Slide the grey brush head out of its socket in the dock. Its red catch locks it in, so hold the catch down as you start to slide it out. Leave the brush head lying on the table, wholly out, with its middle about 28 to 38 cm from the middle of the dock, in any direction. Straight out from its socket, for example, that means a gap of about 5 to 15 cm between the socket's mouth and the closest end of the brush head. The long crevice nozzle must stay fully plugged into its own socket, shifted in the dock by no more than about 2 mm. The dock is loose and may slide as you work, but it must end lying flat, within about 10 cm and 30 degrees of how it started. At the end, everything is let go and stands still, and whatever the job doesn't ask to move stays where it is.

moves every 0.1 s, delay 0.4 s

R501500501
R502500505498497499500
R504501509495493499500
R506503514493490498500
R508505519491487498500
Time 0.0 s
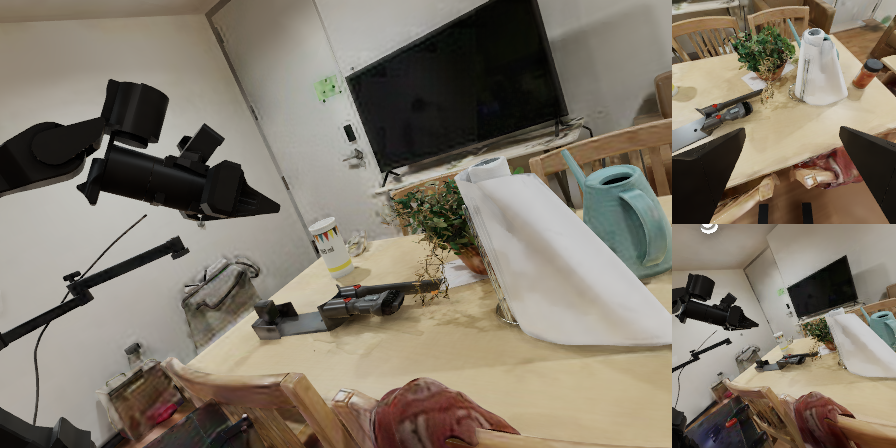C513 R461519390566559546556502417086

R509506524490484497500
R510508528488482497500
R511512531487480496500
R512515534487477496500
R511518537487475495500
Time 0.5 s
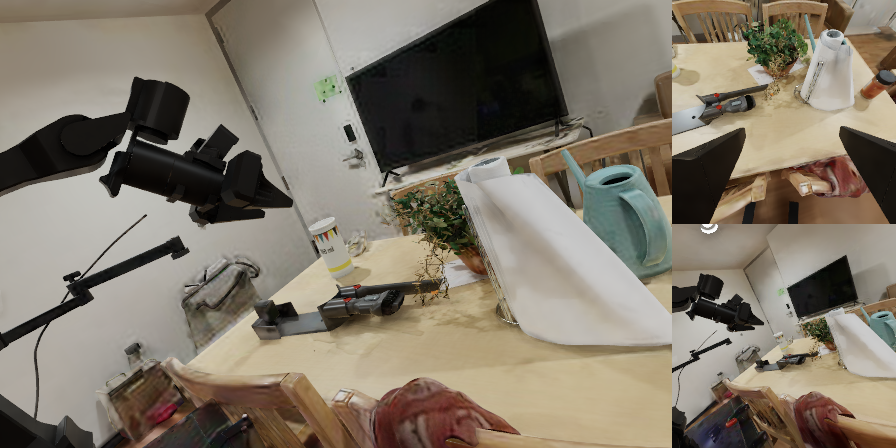C513 R463521396560563549568493427086

R510520539487473495500
R509524540487472494500
R508527541488471494500
R506531542488470494500
R504533542489470494500
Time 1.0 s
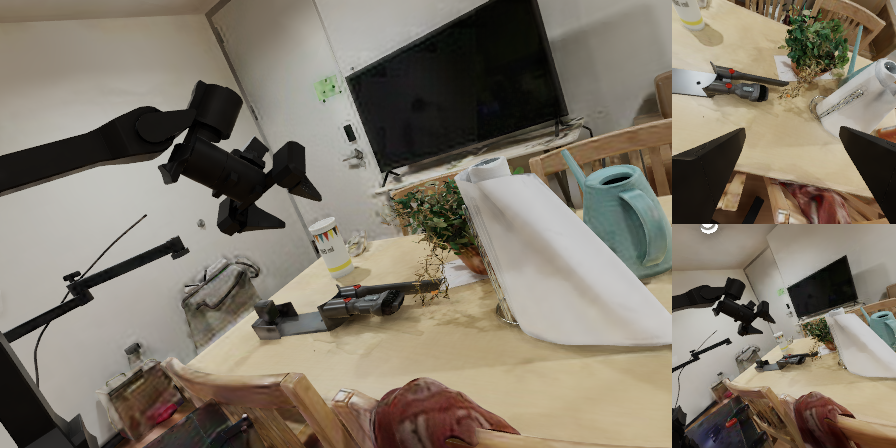C513 R470529412543572555589476462086

R501535540490470494500
R499537538492471494500
R497538536493472494500
R495537534494472494500
R494536531495473494500
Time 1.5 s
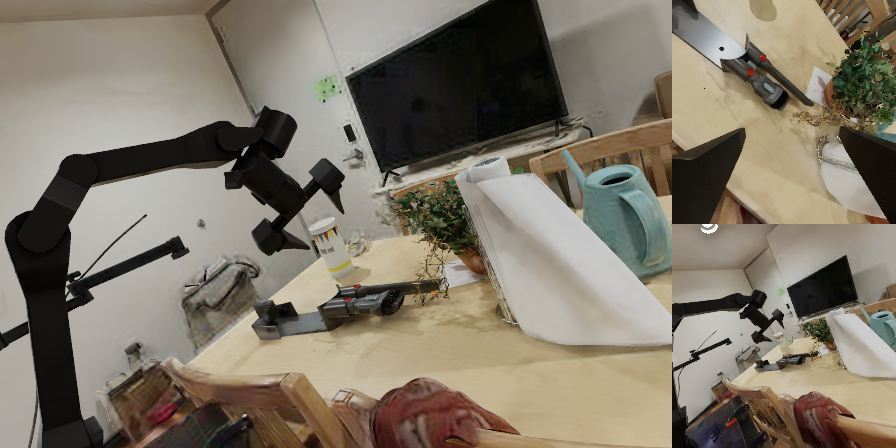C513 R474544432521580556592465516086

R493535527496475495500
R493533523497478496500
R492530521498481496500
R492526517499484497500
R493520513499487497500
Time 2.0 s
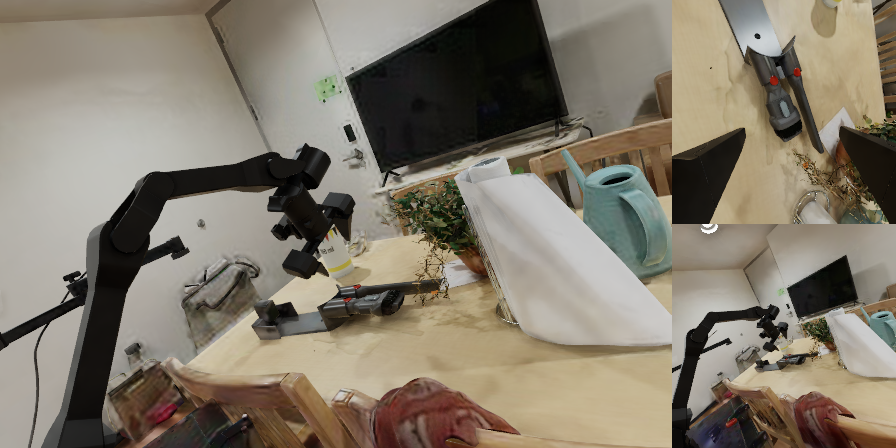C513 R473564448501585552569462561086

R495514509500490498500
R498507506500494499500
R500502503
hold
hold
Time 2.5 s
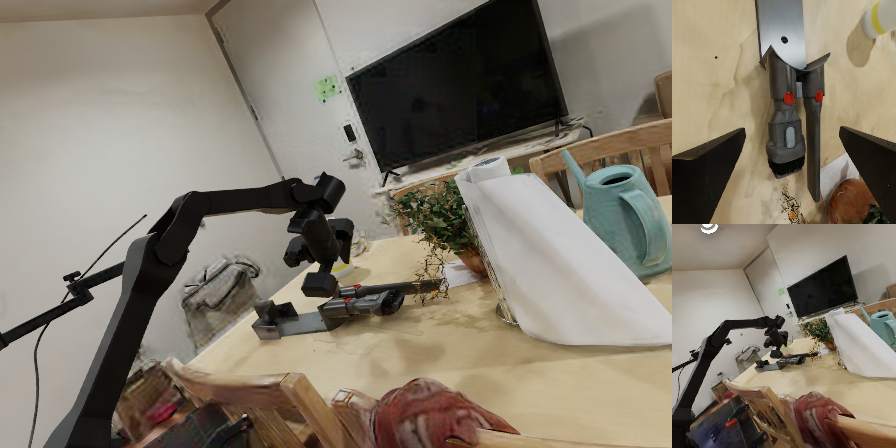C513 R470577457490587548547461579086

hold
hold
R499503505501500499460
R498508509500500499460
R497510511500500499460
R499507507500500499460
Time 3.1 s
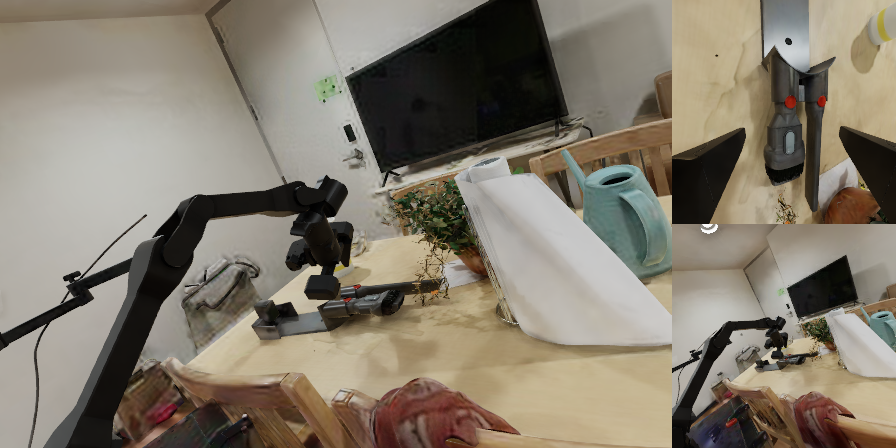C513 R469579458489587548544461581086

R499506507501500499472
R499508509501500499485
R498510510
R498508507
R499507507
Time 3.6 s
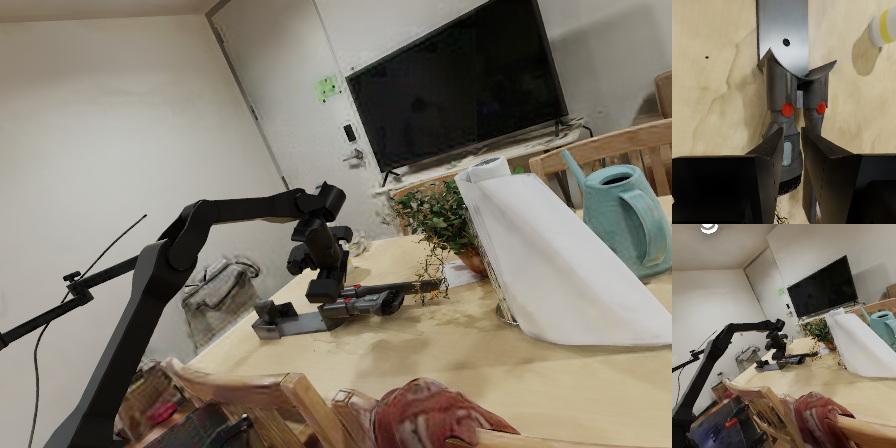C513 R469582462490587549543460581008

R499511508
R499509507
R499508504
R500508503501501499500
R499511502
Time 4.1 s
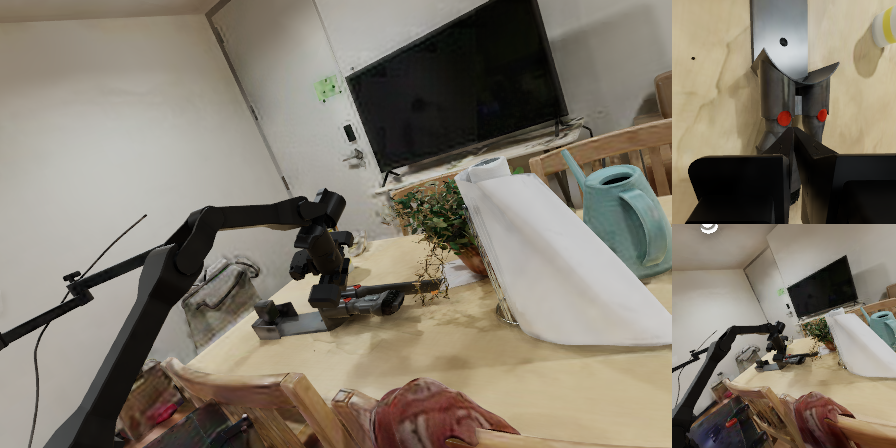C513 R468586465491587549543459580000

R501510500
R500507501
R501508500
R500508500
R500508500
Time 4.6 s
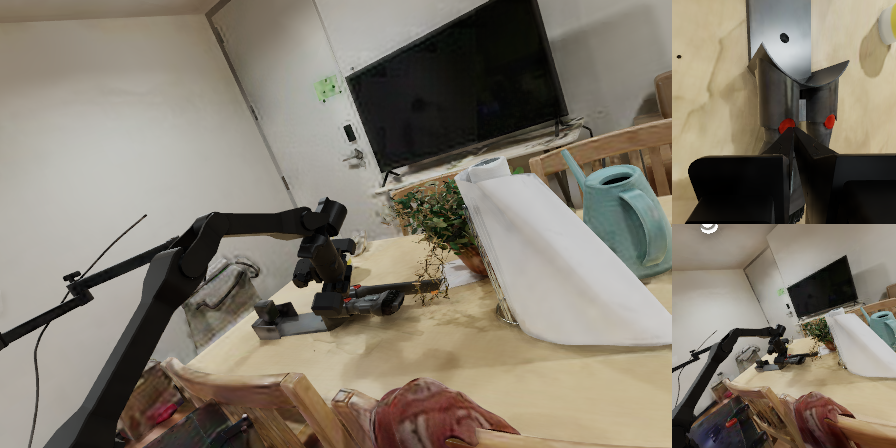C513 R467591467492586550543458580000

R500508499
R500505499
R504504497
R506504495
R508505494
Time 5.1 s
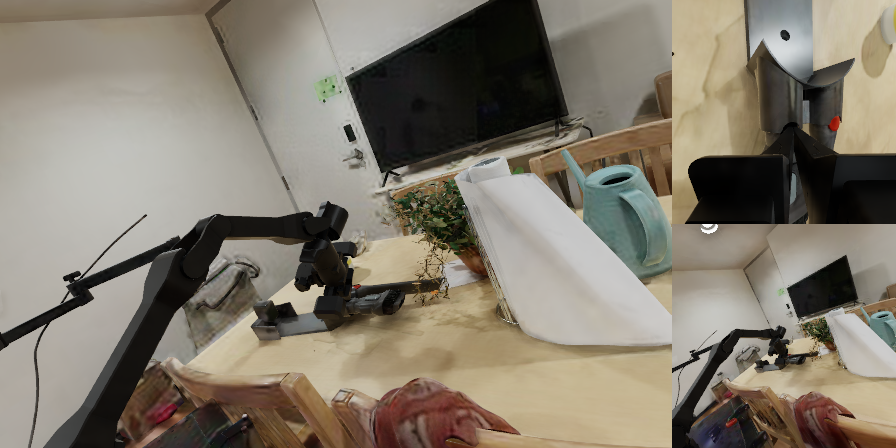C513 R467593468492586551543457579000

R509504494
R507504494
R504499496
R500492499
R500494497499500500540
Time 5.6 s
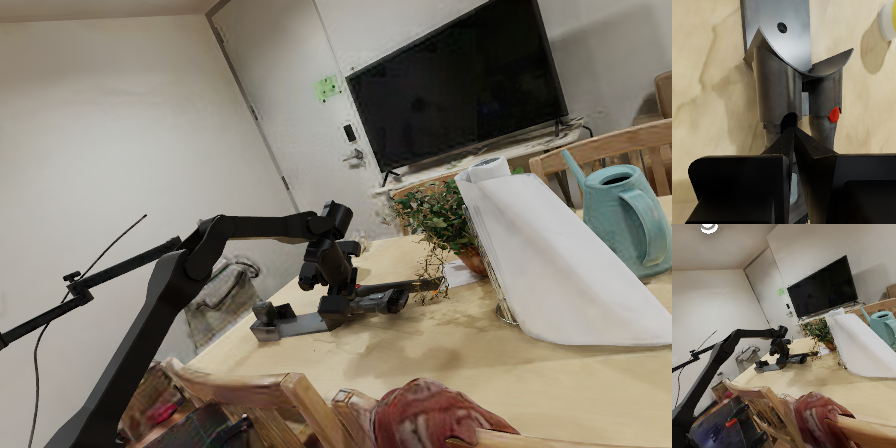C513 R470593467492586551543457579000

R499498496499500500540
R499501496500500500540
R499502496500499500518
R500501495
R499500495
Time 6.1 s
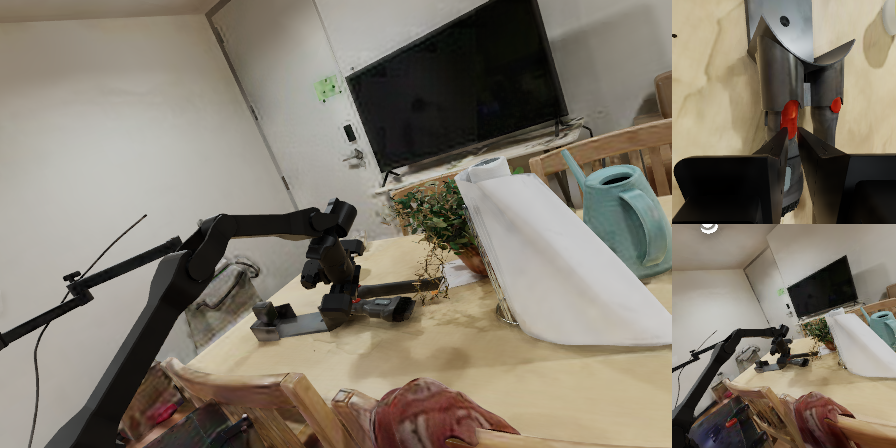C513 R471592465492586549544459580019

R500500495
R500500496
R499500496
R499501496
R500500497
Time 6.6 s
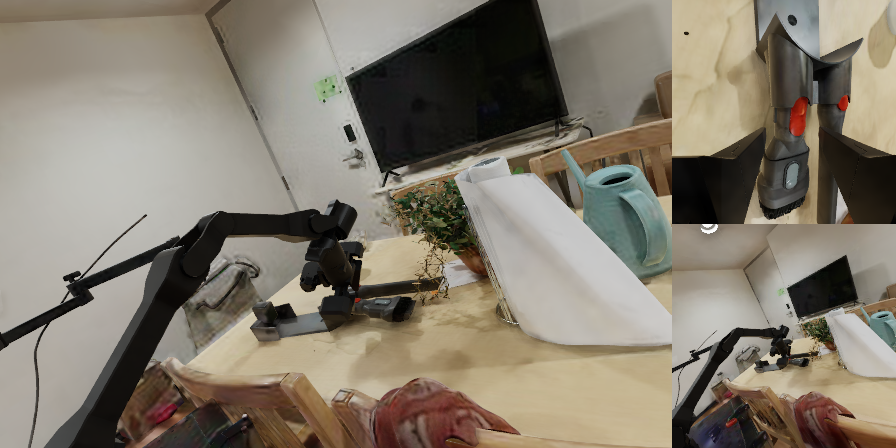C513 R471593463491587549543459580048

hold
hold
hold
hold
hold
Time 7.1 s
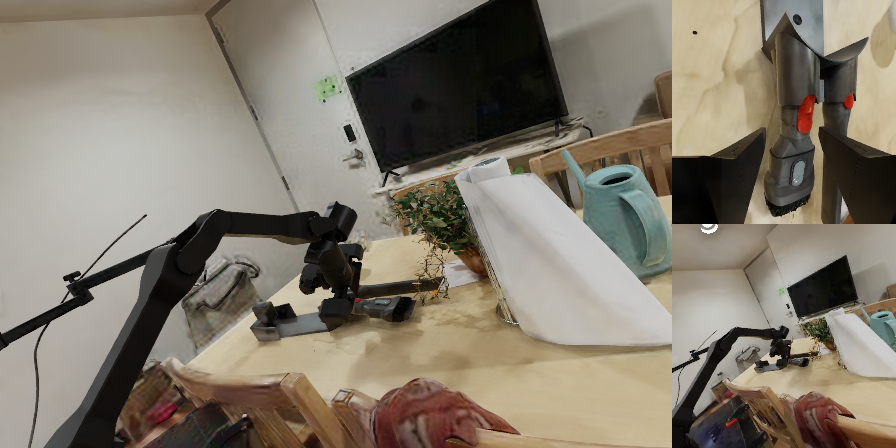C513 R470593461491587549543459580048

R502505503
R503511505
R503513505
R503512504
R504510505
R502509506
R502509504
R502508503
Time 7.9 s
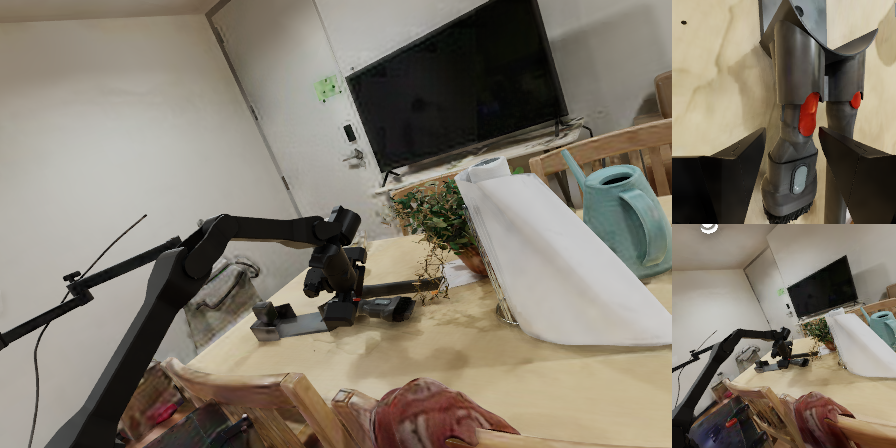C513 R471597462491587549543459580048

R501506503
R501503502500500500472
R500501500500501500472
R500501500500501500486
R499502500500500500491
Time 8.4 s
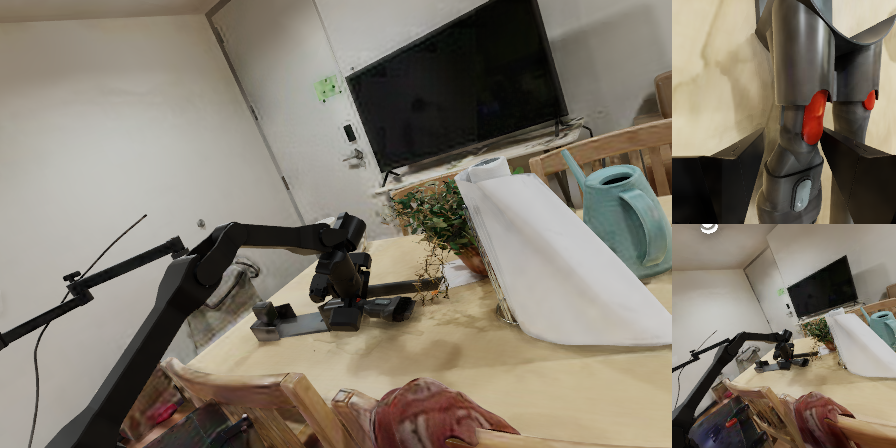C513 R473601464491587549543459580048

R500500500500500500491
R500501499499500500491
R502501499499501499490
R505499498499502497490
R506499496498502497490
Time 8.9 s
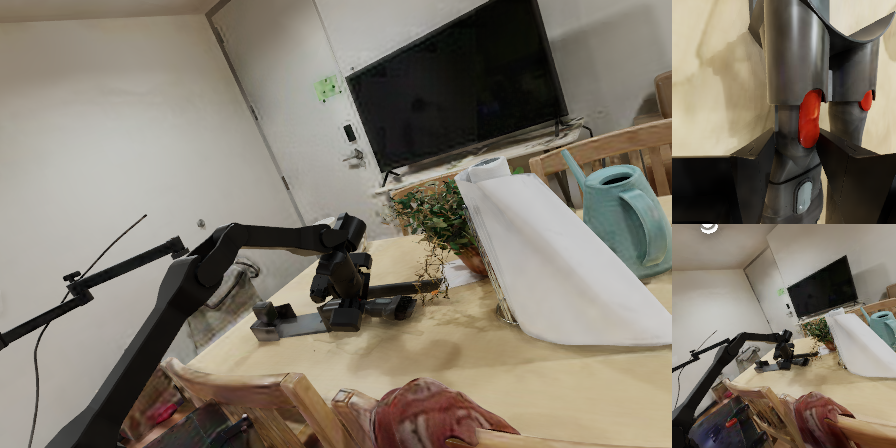C513 R473601465492586550543458580030

R506498497498502497490
R504498499
R503500499
R503499499
R505499497
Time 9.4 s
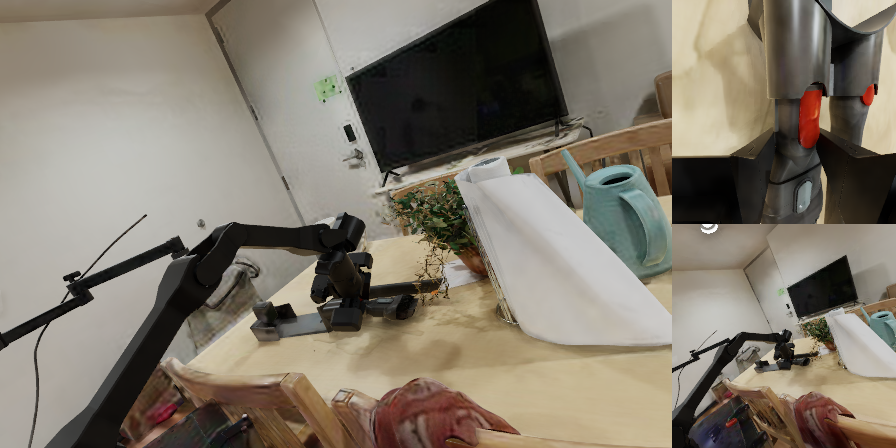C513 R474601464495588548543459580030

R504498498500500499490
R505498498
R504498498
R504499498
R505498498
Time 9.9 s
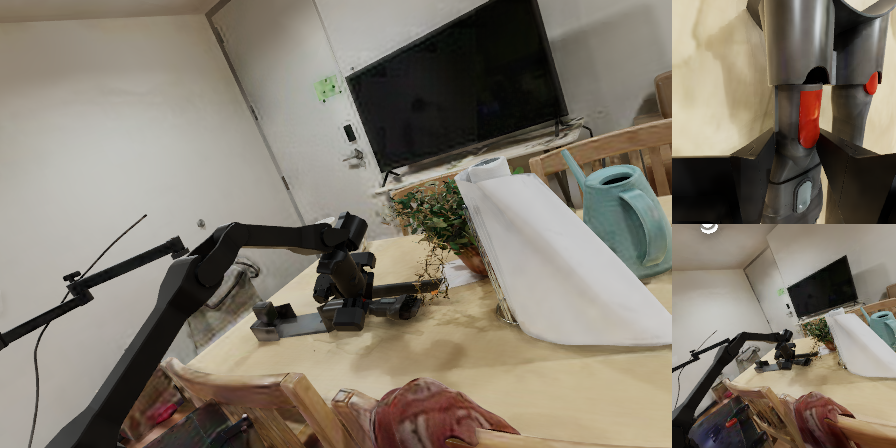C513 R476602462496588547544459580030

R504499499
R505498499
R502499499
hold
hold
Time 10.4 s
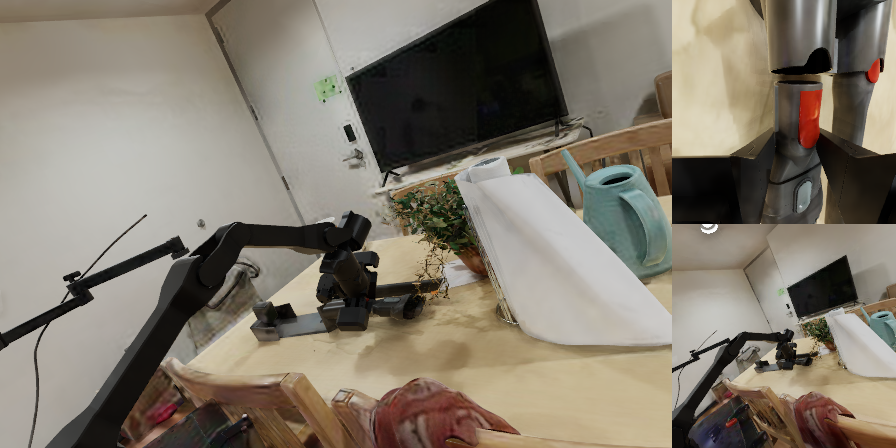C513 R478601461497588547544459580030

R500497501
R500498501
hold
hold
hold
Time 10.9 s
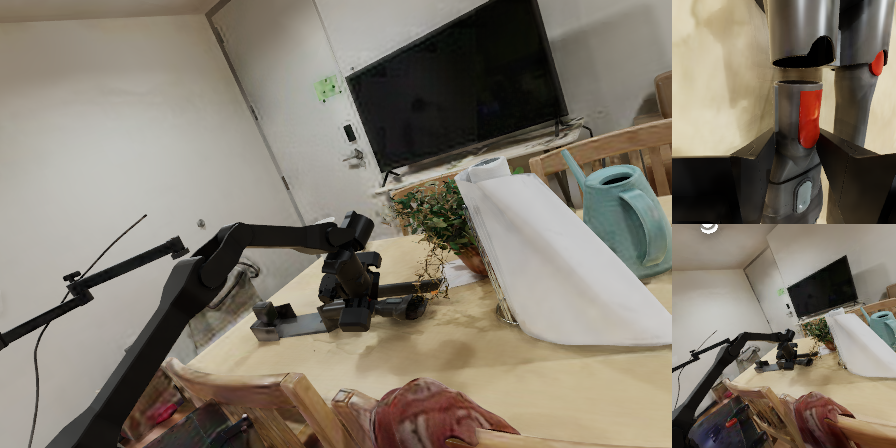C513 R479602461497588547544459580030

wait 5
R498500494500501499490
R494500489499501498490
R494502486
R494501487499501498490
R493501487
R494502485499501499490
R493501486499501499490
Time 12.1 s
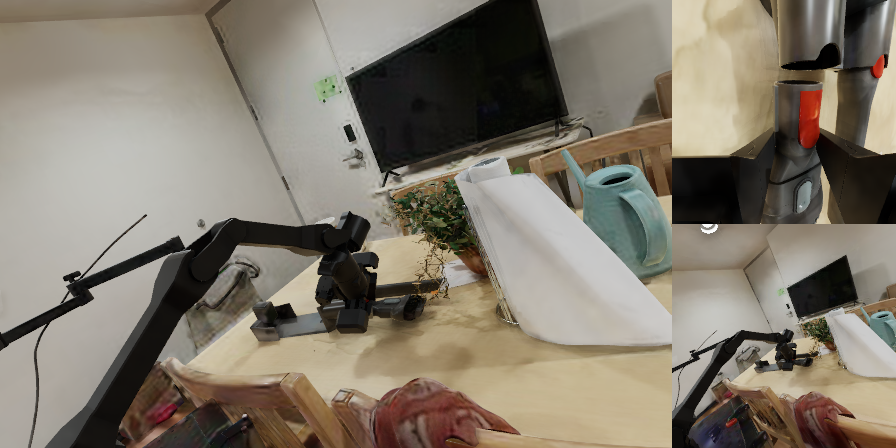C513 R477601458499588547544458580030

R493501486
R500501487499502498490
R505503487498502497490
R508504487498502497490
R507504487499502498490
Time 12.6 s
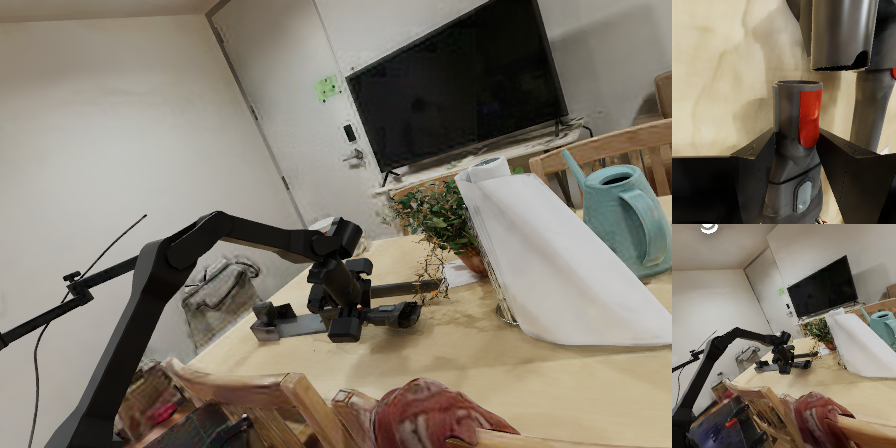C513 R474601452501589546544458580030

R506504488499502498490
R506503490
R506503491499501498490
R504503492
R504502493499501498490
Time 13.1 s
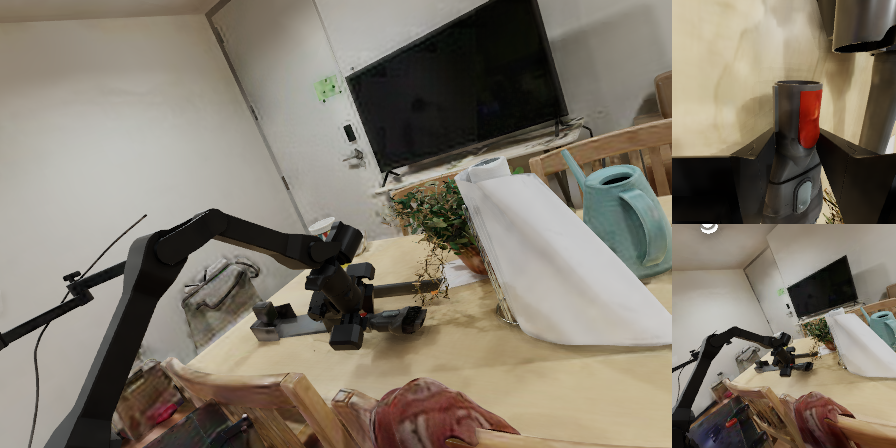C513 R476602446506590544544458579030

R503503492
R501502496
R502502497
R504503496
R504504496499501500490
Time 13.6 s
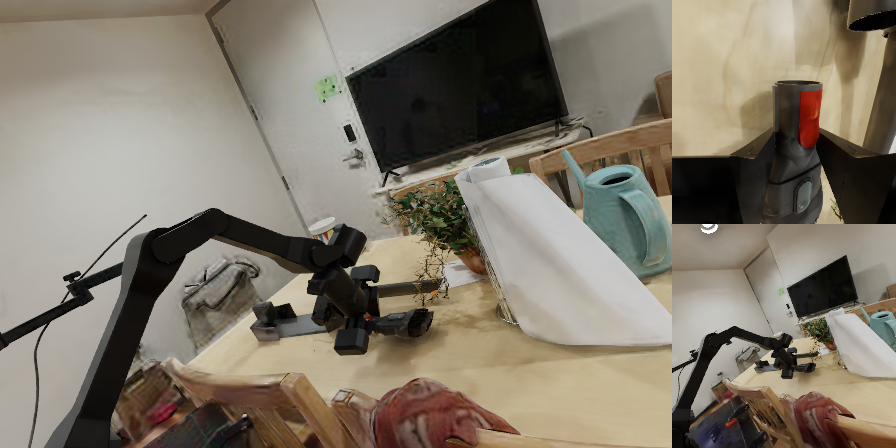C513 R478603442510590543544457579030

R504503497
R503504497
R503503497
R504504497499500499490
R503503497
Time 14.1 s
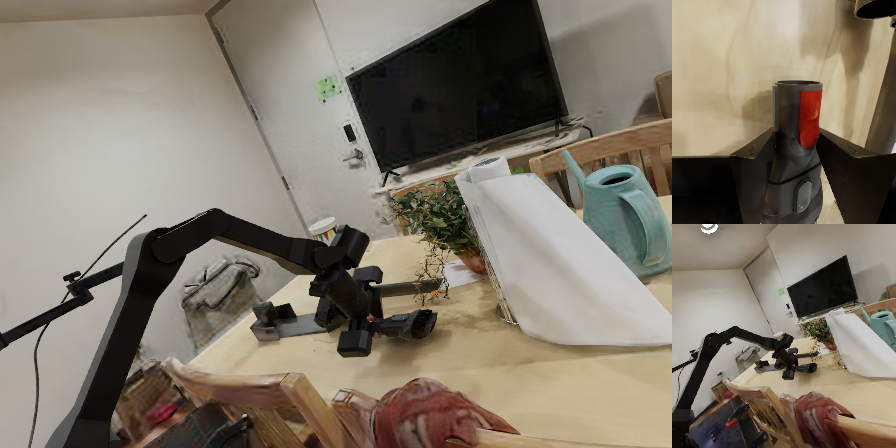C513 R480603440511590542544458579030

R503503497
R502503498
R502504498
R502505498500501500490
R503504498
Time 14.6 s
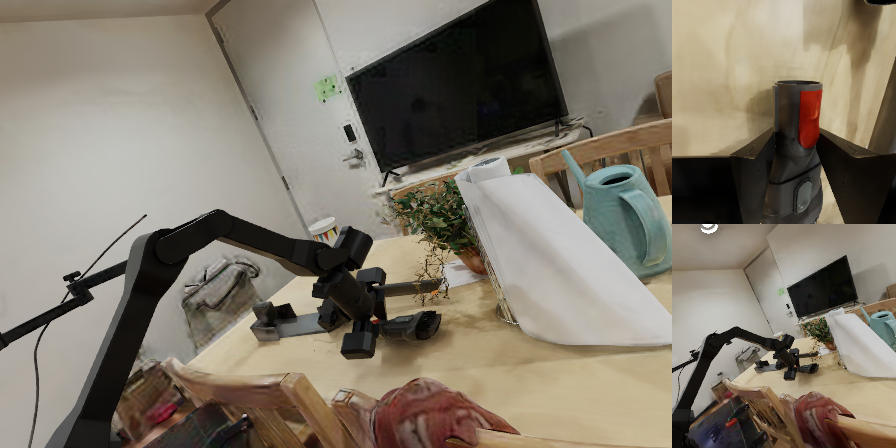C513 R481604439512590542544458579030

R501505498
R500505498
R500504498
R499502499
R499503498
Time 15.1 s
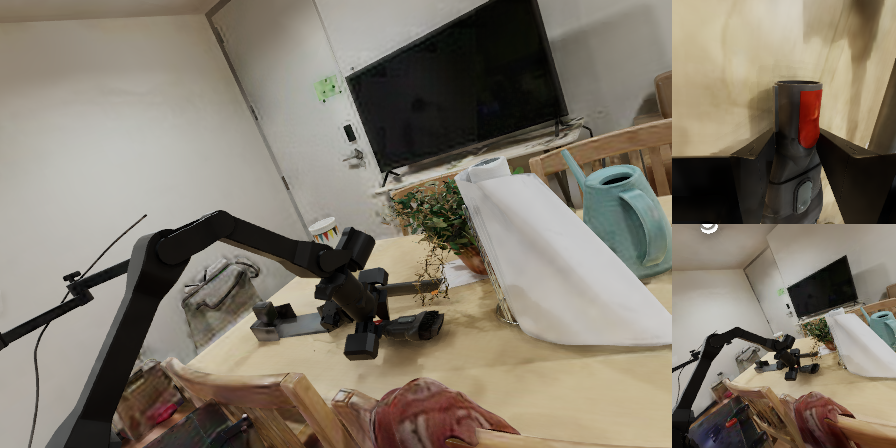C513 R482605439512590542543457579030

R499503498
R499502499
hold
hold
hold
R500501499499500500514
R500501499499500500514
R501500500500500499510
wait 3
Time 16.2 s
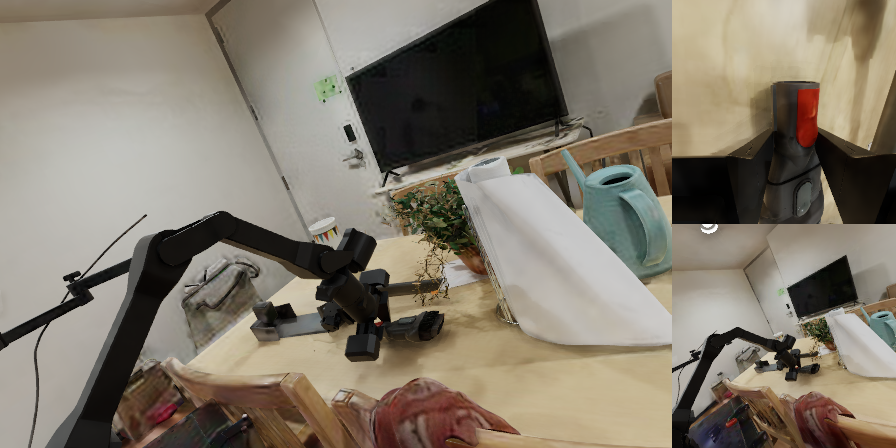C513 R482605439512590542544457579037

R498495498500499501500
R497490494501499503500
R497485495502498503500
R497484496503498503500
R498483496503498502500
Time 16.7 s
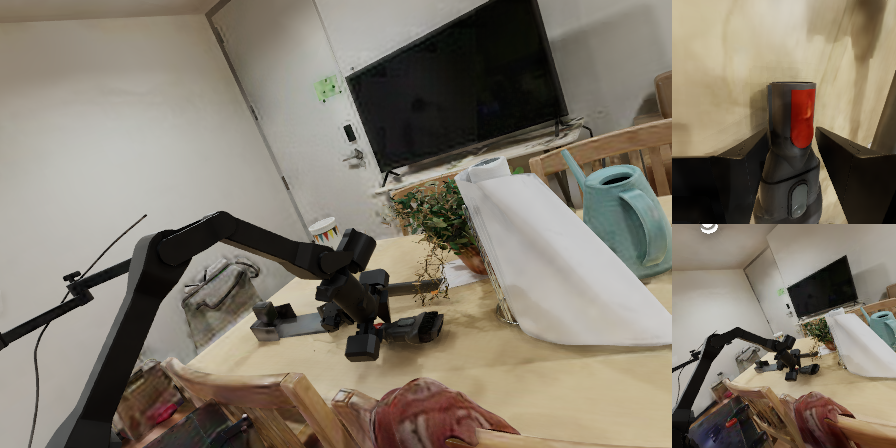C513 R482605438512590542544457579042

R496484495502498503500
R497484495502498503500
R498488498502498502500
R499488498502498501540
R498486496502498502540
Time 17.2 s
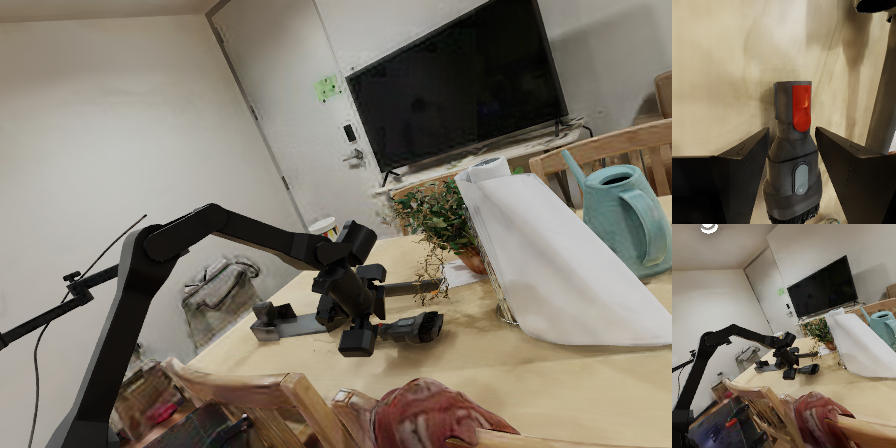C513 R481600435506590544545458579042

R497483496503498502530
R498483496503498503508
R498483496502498503500
R497483496502498503500
R497484495503498502500
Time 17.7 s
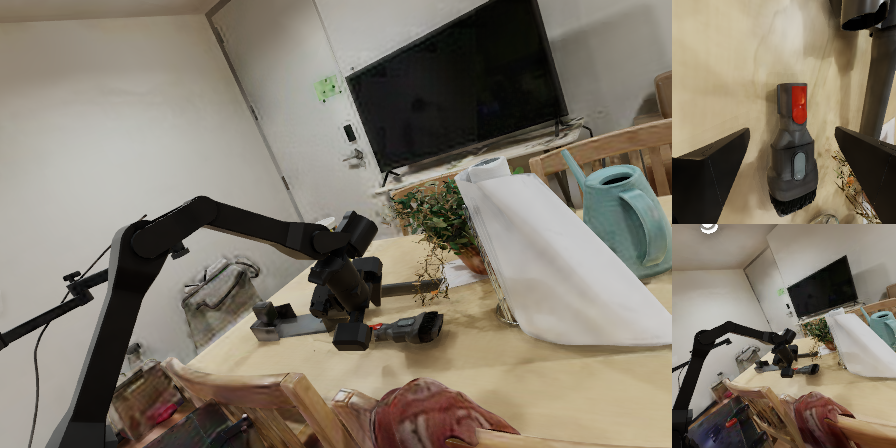C513 R479595432500589546544459580082

R499489497502498501500
R500494500
R501496501
R500497502
R502496502
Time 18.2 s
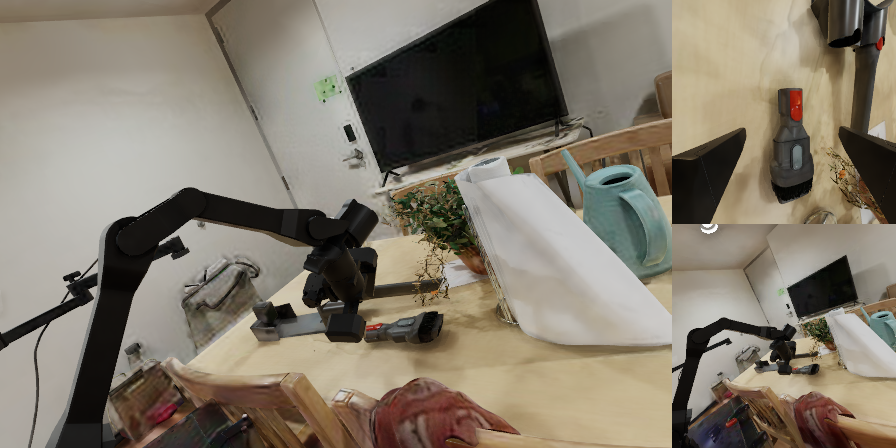C513 R478588430494587549544459580085

R501497501
R501498501
hold
hold
hold
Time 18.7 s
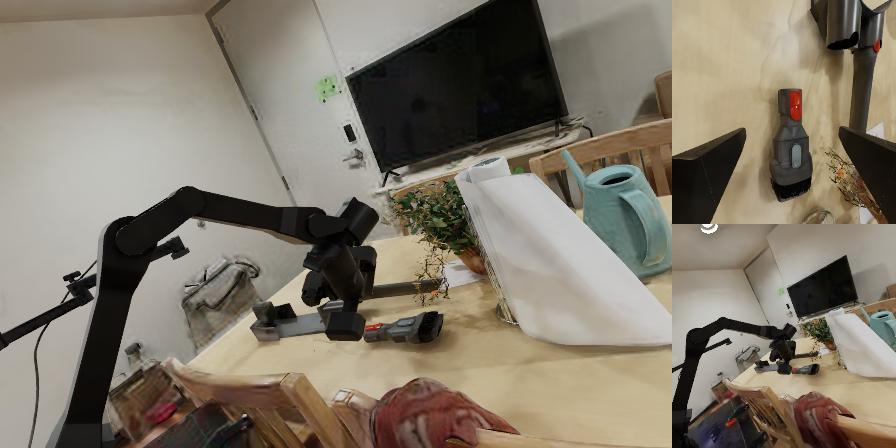C513 R478587430493587549544459580085

hold
hold
hold
hold
hold
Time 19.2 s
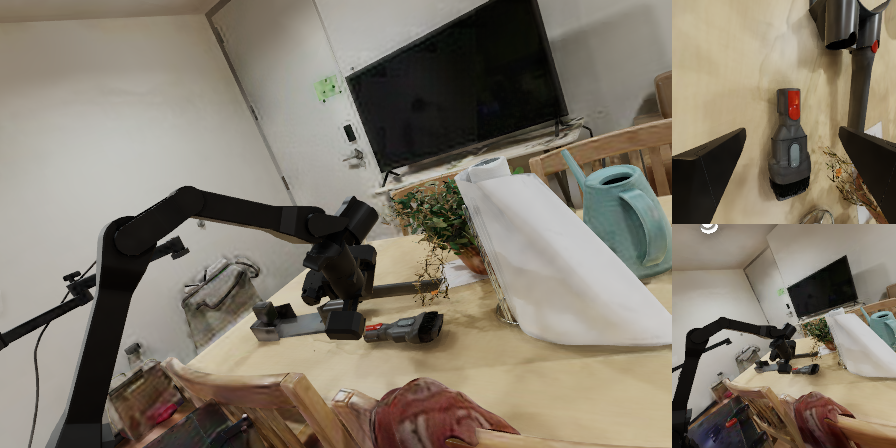C513 R478587430493587549544458580085

hold
hold
hold
hold
hold
